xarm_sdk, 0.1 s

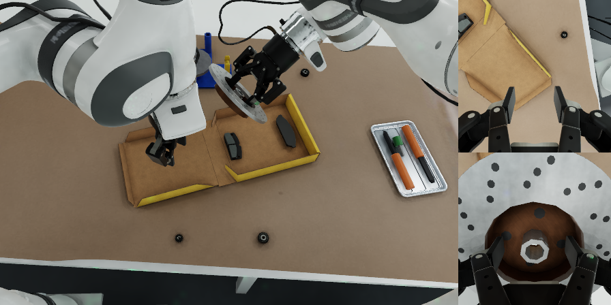R 483 -12 228, -44 67 -60, -86 -50 7, 73. L 308 107 263, -4 4 -100, -93 35 5, 50. Camera -9 7 837, 49 -1 -87, 4 -100 4
right.set_servo_cartesian([482.7, -12.4, 227.7, 173.1, 52.7, -65.3])
right.set_gripper_position(707)
left.set_servo_cartesian([307.9, 107.1, 262.6, 177.0, 1.3, -110.8])
left.set_gripper_position(486)

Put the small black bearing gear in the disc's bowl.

right.set_servo_cartesian([485.8, -26.3, 220.7, 175.4, 40.9, -66.1])
right.set_gripper_position(848)
left.set_servo_cartesian([271.8, 113.9, 228.7, 179.6, 3.1, -100.4])
left.set_gripper_position(490)
